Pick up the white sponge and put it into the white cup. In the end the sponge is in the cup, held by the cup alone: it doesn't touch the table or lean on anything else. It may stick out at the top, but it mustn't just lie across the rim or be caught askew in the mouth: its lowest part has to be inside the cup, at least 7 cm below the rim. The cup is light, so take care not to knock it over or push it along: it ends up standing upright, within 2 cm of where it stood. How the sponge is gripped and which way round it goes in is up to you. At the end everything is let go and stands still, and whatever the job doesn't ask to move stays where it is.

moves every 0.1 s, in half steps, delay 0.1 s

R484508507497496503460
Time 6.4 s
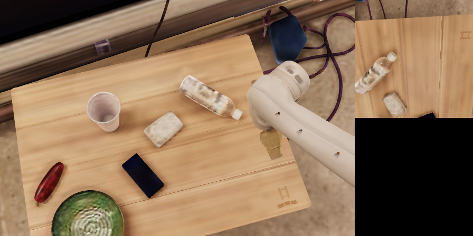C569 R552779356511599512520509403209e586680266

R466514513492492506460
R431536525484484515460
R403554537479476522460
R386572541475472527460
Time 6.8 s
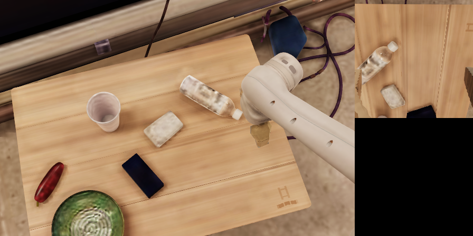C569 R540784360500600503530503405149e583687276

R381578542475472529466
R383584543474472531482
R384588541476472531494
R391590538478474532500
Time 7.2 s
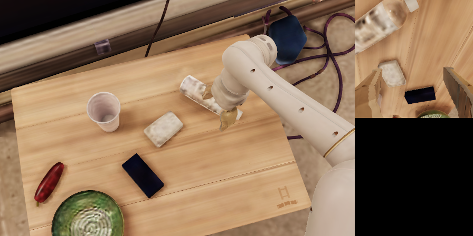C569 R517799369480597484550497413115e575707297

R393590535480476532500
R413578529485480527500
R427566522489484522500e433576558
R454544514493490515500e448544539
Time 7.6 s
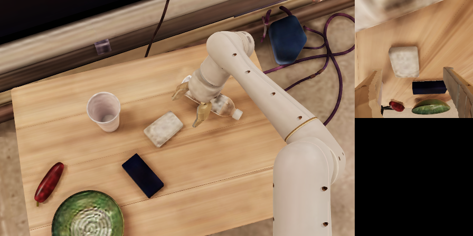C569 R499812375463588470563500422115e564725312

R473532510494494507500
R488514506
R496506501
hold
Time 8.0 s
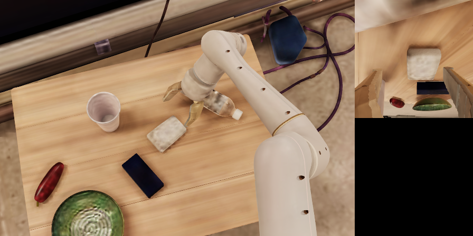C569 R495816377461586467565500424115e558731316

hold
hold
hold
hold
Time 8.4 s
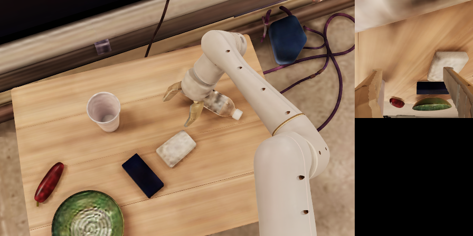C569 R496816377461586467565500424115e558731316

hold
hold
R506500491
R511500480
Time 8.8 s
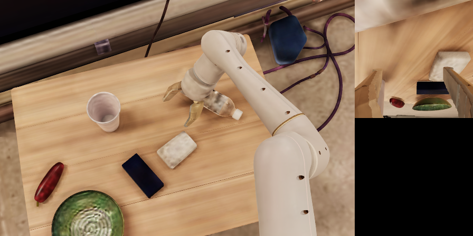C569 R496817376462586467565500424115e560730315

R526498457
R537494439
R541502427e567452452
R536512424e562458453
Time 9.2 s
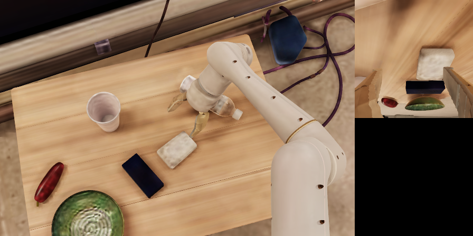C569 R501817365461586467565500424115e568726310

R521528445
R505536470
R495540487
R499540494
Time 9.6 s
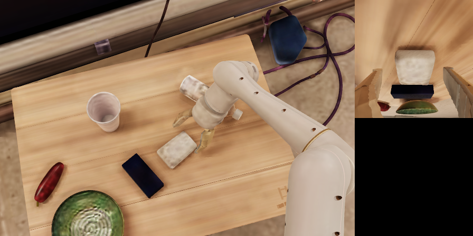C569 R503823357461586467565500424115e574723306

R502532499500502500480
R502524500502502500480
R502514500502500499460
R502510499500500498460
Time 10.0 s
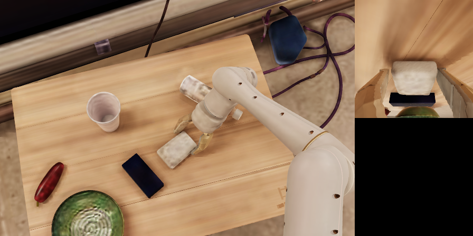C569 R503828357461586468564500423084e574726306

R500506500500500500461
R500504500500500500480
R500502500500500500485
R500500500500500500485
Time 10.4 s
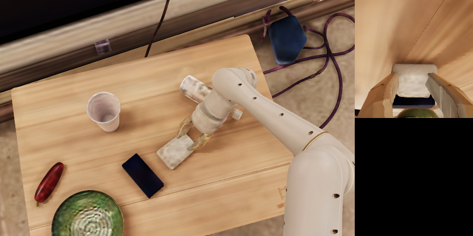C569 R503829357461586468564500424061e574726306

R500486502500500500485
R500472502
R497440503501498502490
R493416503503496503490
R489402504515484514490
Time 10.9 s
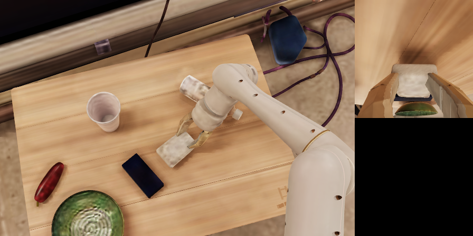C569 R502819357461586468566501425061e575722304

R485398505525470524490
R482398508538460531490
R475398513547452537490
R468402513551450536490
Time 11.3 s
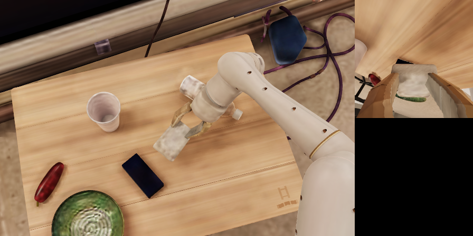C569 R498799359451584477581534452061e578715299

R461406516554452535490
R448410519556452531490
R444416522559454530490
R431426523562456527490
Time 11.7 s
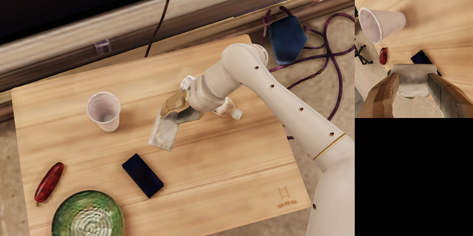C569 R488782362437577490577563503061e580713296

R426436526564458525490
R416448526565456521490
R410458526566458517490
R403472527568462516490
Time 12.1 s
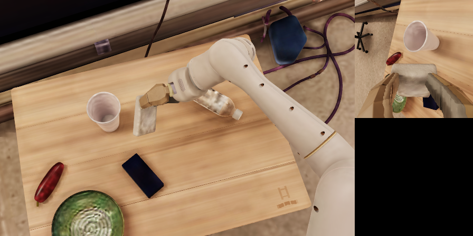C569 R472771369427568504558559556061e577713297

R402482525571462514490
R404496523570464510490
R406504524566468507490
R422510517554476504490
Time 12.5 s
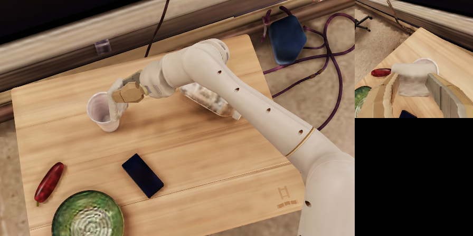C569 R453769376419557517536523591061e572716301

R436512512544482504490
R460510505530488503490
R475508500518492502490
R487504501508496500490
